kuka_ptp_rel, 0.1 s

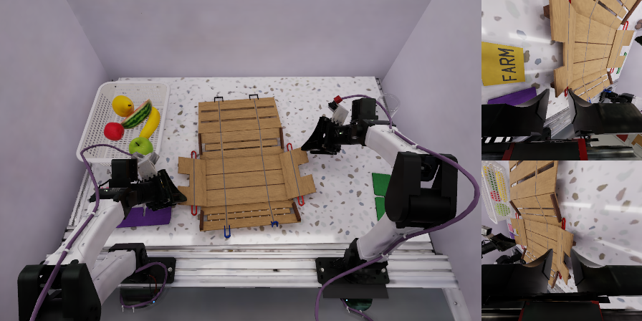R joints -3 99 62 -25 -40 9, 363 -209 92, 41 62 -67, 13 -77 -63, 40. L joints 2 58 24 -25 31 -20, 201 211 55, 46 -49 -74, 8 -81 59, 41. Camera -118 14 850, 50 0 -87, 0 -100 0

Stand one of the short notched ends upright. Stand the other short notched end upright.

R: PTP_REL {A1 0.06, A2 0.13, A3 0.16, A4 -0.01, A5 0.03, A6 -0.06}
R: GRIP(39.6)
L: PTP_REL {A1 -0.47, A2 0.84, A3 -0.03, A4 0.88, A5 -0.35, A6 -0.50}
L: GRIP(40.2)
